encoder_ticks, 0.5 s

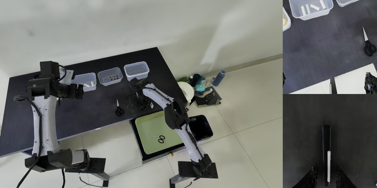R joints 41 146 131 -74 0 20, 374 10 14, 0 0 -100, 34 -94 0, 25. L joints 12 76 100 -83 6 11, 278 352 316, 51 0 -86, -2 -100 -1, 94. Camera -138 17 960, 55 0 -84, 3 -100 2
2510,3710,3536,1203,2052,2278,25,2184,2917,3181,1104,2117,2173,94

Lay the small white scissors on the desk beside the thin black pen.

2509,3692,3588,1152,2052,2278,25,2184,2917,3181,1104,2117,2173,94
